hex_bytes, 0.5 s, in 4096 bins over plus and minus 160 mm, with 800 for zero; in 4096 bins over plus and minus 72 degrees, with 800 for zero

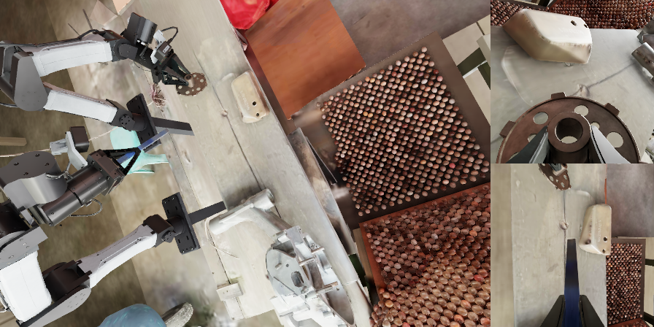R -442 395 -5, 15 85 51, 82 -40 42, 10. L -475 633 223, 81 36 -46, -21 -56 -80, 26. Camera 704, -40 91 -5, 91 40 0

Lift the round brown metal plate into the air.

800800800800800800FFF8268F78C37707705DCFFF
